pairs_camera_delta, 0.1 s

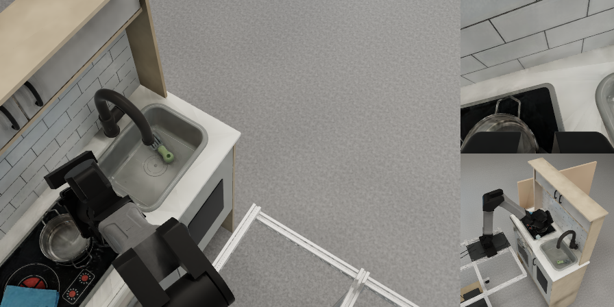R -298 141 1007, -62 2 78, 67 -51 54, 4. Camera 985, 0 -47 -88

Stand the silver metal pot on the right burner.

position x=+0 y=-1 z=-1 rotation rx=+0.1 ry=+0.0 rz=+0.0 grip=+30
